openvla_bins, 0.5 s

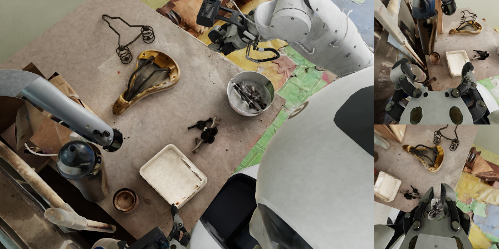R 67 -211 837, -62 7 78, 32 -89 33, 17. L -89 215 695, -57 -57 59, 80 -56 23, 120. Camera 929, 0 -34 -94

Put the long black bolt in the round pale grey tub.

120 169 127 120 147 83 34 134 130 82 153 106 137 255
